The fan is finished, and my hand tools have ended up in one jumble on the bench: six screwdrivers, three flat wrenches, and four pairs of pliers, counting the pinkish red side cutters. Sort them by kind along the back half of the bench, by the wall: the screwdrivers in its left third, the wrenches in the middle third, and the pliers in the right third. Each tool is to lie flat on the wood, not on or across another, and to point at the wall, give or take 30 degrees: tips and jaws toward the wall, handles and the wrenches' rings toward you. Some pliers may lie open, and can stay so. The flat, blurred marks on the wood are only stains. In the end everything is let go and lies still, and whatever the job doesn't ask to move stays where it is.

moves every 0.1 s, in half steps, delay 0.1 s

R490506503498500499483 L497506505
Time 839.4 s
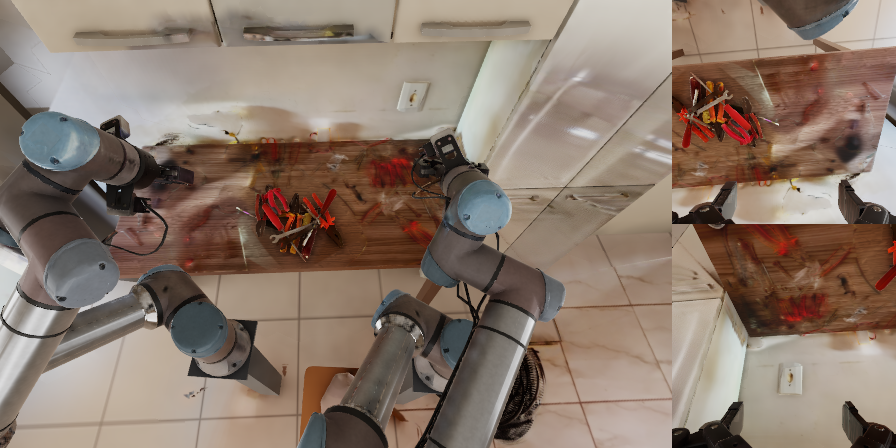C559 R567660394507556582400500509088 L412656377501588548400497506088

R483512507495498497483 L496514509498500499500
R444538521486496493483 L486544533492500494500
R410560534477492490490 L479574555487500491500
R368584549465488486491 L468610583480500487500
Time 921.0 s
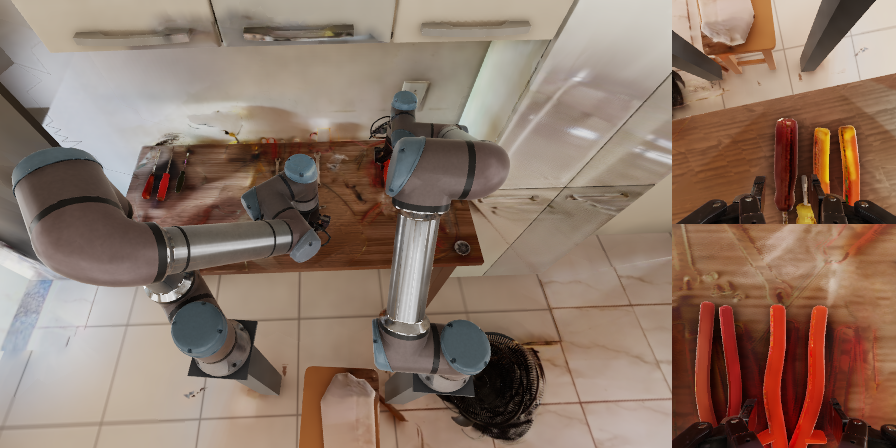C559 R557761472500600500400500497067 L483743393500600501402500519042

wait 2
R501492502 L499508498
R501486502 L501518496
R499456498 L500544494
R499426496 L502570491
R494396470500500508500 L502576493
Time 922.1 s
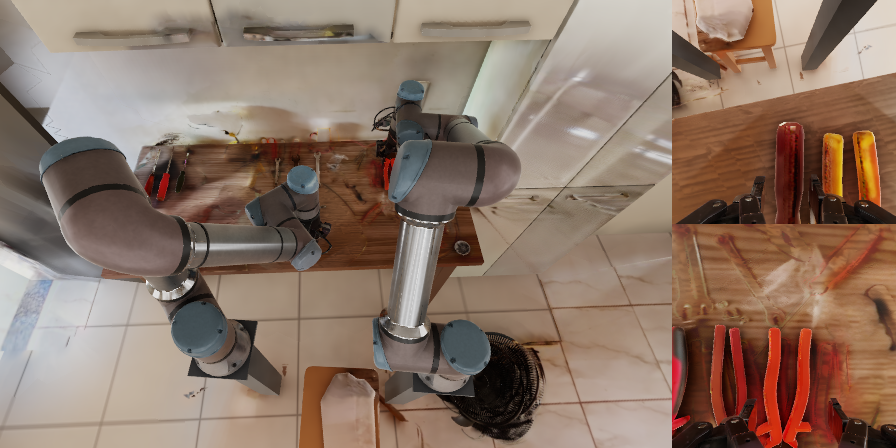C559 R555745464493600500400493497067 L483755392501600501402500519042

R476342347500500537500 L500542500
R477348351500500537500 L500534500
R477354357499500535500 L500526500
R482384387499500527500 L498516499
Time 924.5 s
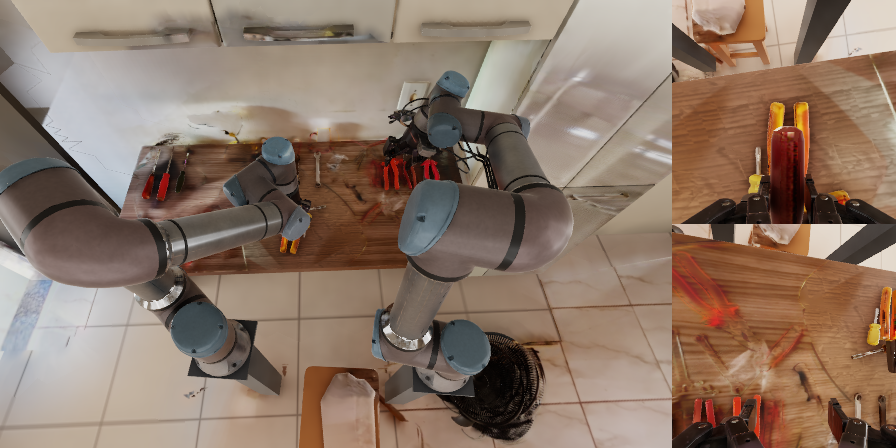C559 R551715435469595499405469497067 L466739406500600501401500512032

L331444636498480501490
L360454612500484500490
L389464587500488500490
L428478556500492500490
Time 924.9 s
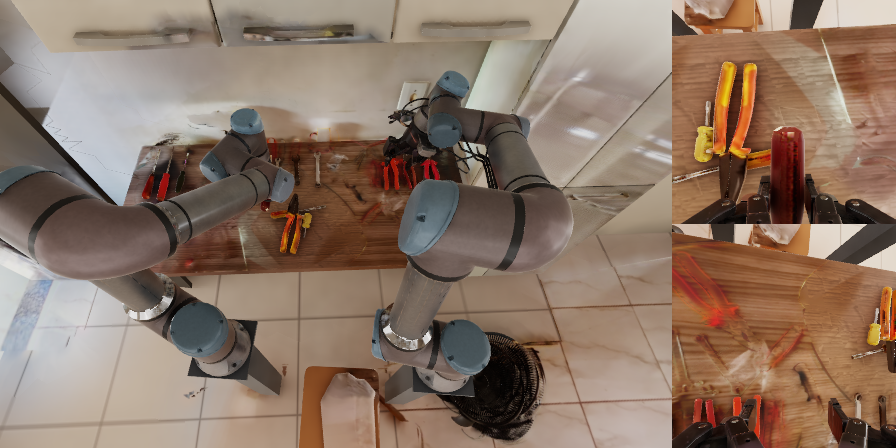C559 R551715435469595499405469497067 L445732423500600501400500503032

L457486534
L478492518
L490496509
L495498505
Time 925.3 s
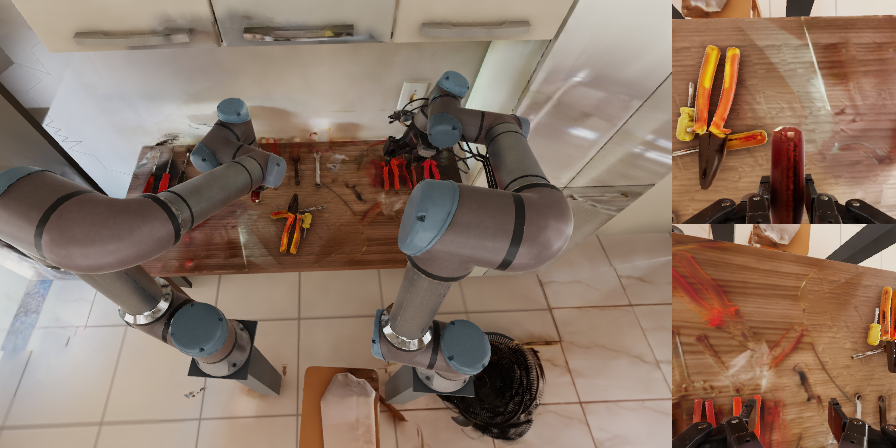C559 R551715435469595499405469497067 L440730427500600501400500501032

hold
hold
hold
hold
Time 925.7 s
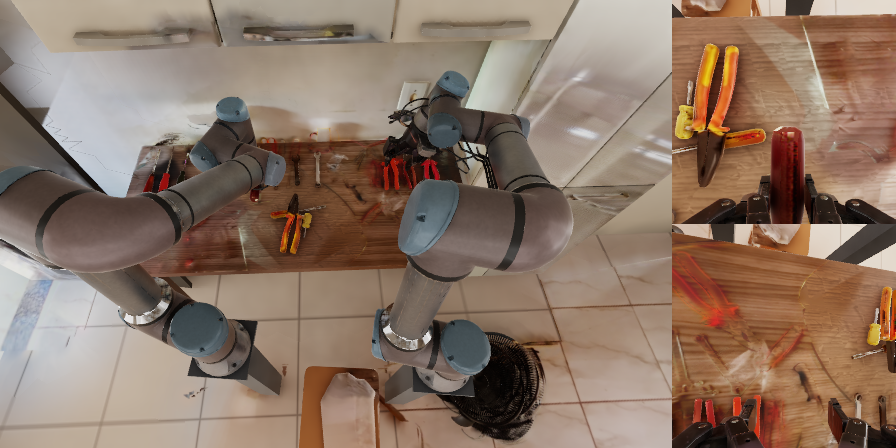C559 R551715435469595499405469497067 L440730428500600500400500501032

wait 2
L492502502
L483504507
R493502498501500498505 L446512523
R484504494501500498505 L411520538
R447516479502502491505 L368528558500498500490
R412530463503504487505 L337536572
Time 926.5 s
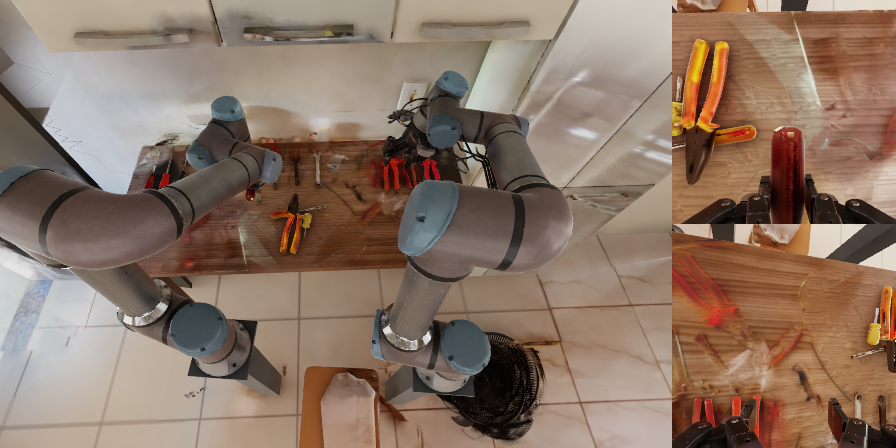C559 R549716435469595499405469497069 L432732431500600500400500501032

R370542447504506482500 L316540580500496500490
R340552435505508478500 L305544585
R319558426506508476500 L299546586500494500490
R308562423506508476500 L296546587
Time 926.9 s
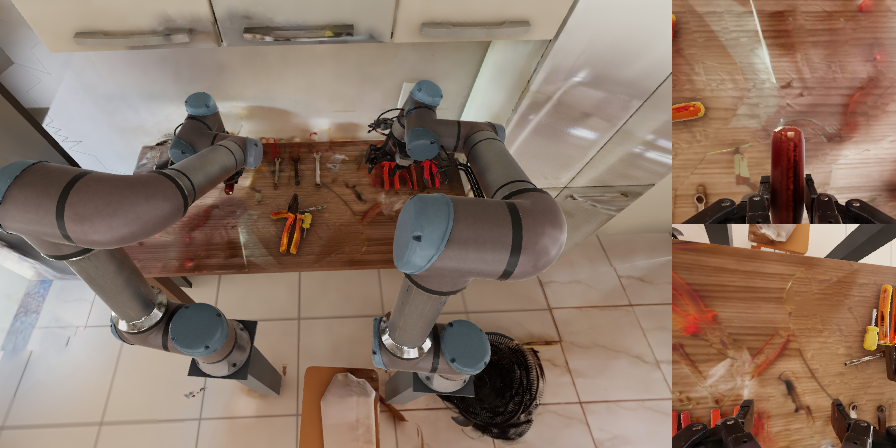C559 R533721429477597501403477499072 L411737440500600500400500500032

R303564420507508473500 L299548586
R300564418507510473500 L303550585500496500490
R298566417507510473500 L335566571
R298566417507510473500 L366582556
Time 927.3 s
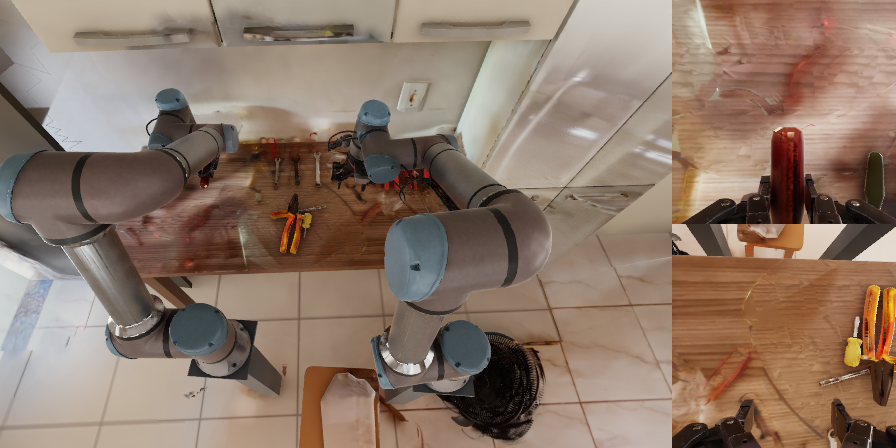C559 R509728420488599504401488502072 L387742451500600500400500498032

R298566417507510473500 L410592536
R299564419508508475500 L446600523
R308560423508508475500 L470586512
R319558428508508477500 L485572506
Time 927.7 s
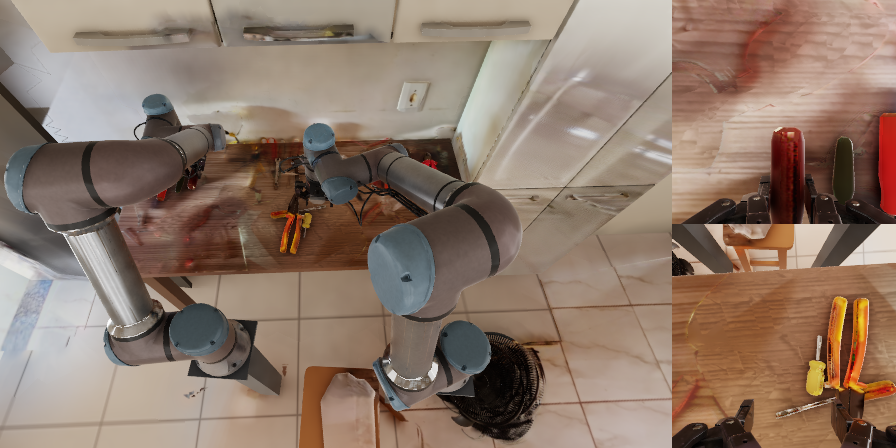C559 R488735411498600507400497505072 L377752455500600500400500497032

R359546442508506481500 L494550502
R396534457507504486500 L498534499
R435522472504502491500 L499520498500498500514
R463512485 L499512498500498500514
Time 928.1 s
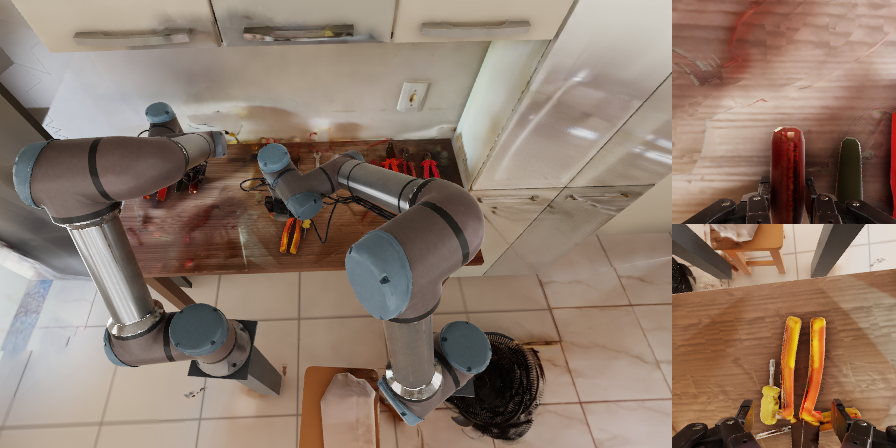C559 R469741404507599510400506508072 L376759455500600500400500497032

R481508492 L500508500500498500514
R491504496 L500504500500500500514
R498502499 L500504500500500500513
hold
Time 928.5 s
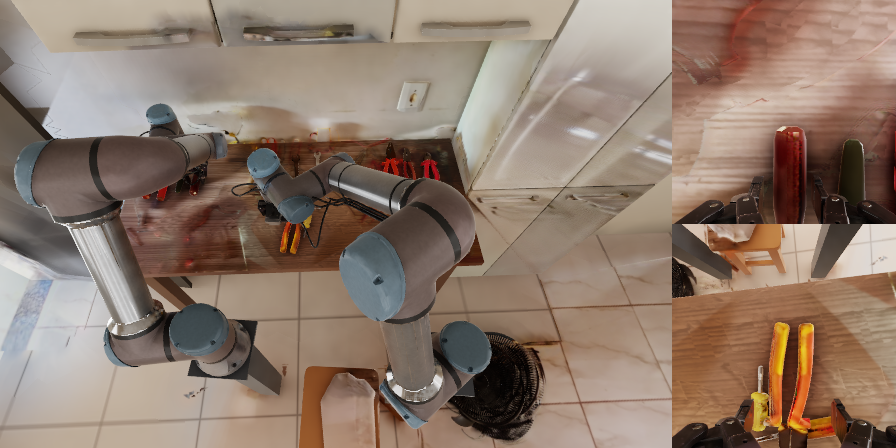C559 R467742403508599510401507508072 L376760455500600500400500497045

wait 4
R500510500 L500492500
R502518501 L500484500
R503548505 L501452498499500498500
R508576506 L503420495
